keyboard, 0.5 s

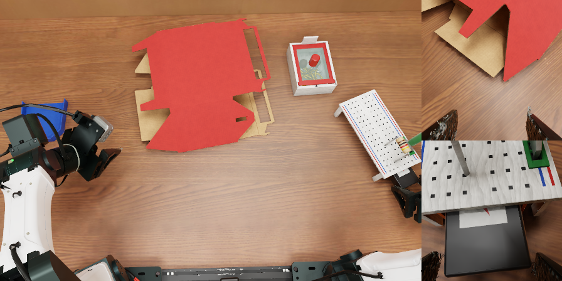R 488 871 188, -26 71 65, 95 6 31, 68. L -234 768 261, 48 71 51, 74 -1 -68, 53. Camera 910, 0 94 33, 100 0 0

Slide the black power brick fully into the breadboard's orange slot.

R> d8 r1 s17 i8 q3 j3 x42 L> x1
